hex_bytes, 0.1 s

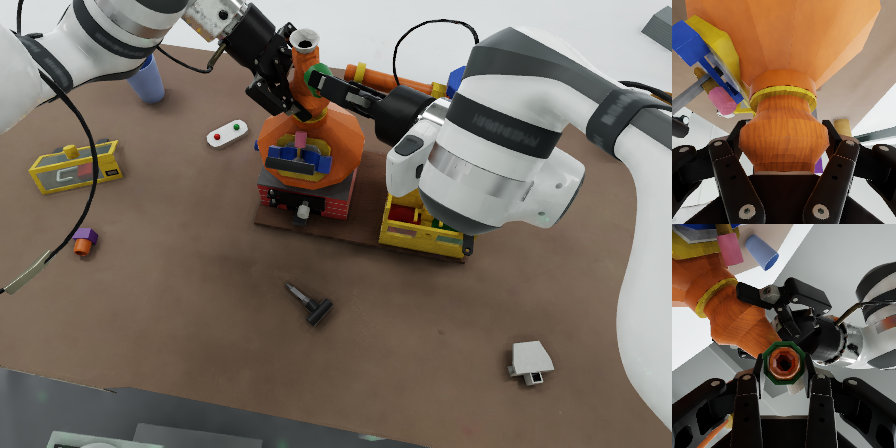R -11 444 451, -74 18 64, -55 -71 -44, 36. L -30 522 493, 67 71 -21, 30 -1 95, 73. Camera 763, 1 89 46, 100 -1 0

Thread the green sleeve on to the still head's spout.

8008008008008008006C08008008008008008009FB
